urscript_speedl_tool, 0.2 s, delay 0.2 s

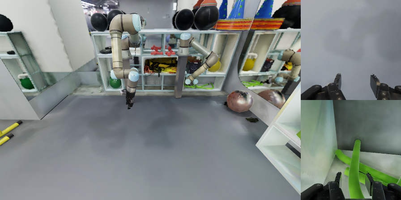R 623 907 1909, -10 55 83, 99 0 12, 46. L -203 624 886, -26 96 7, -39 -18 90, 57. Camera 971, 0 54 84, 100 1 0

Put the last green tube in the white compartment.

speedl(in_tool([0.022, 0.002, -0.040, 0.00, 0.00, 0.00]), a=5) # right
rq_move(121) # right
speedl(in_tool([0.000, 0.000, 0.000, 0.00, 0.00, 0.00]), a=5) # left
rq_move(91) # left
